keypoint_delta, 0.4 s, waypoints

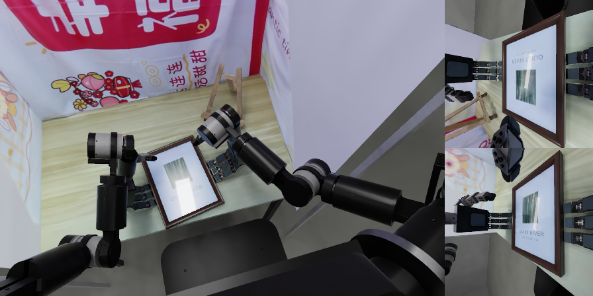R -71 951 449, -94 16 -30, -30 -80 52, 114, tips -112 -40 144, -162 -173 129, -135 -194 125, -110 -214 121. L -248 962 384, 79 37 49, 5 75 -65, 114, tips -112 42 144, -161 174 123, -135 194 120, -109 215 116. Camera 1060, 0 90 45, 100 0 0

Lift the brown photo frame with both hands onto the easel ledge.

R502472508494498508502491502t501500500i499499498m499499498r499499498 L505468516498503504505497497t500500500i499501499m499501499
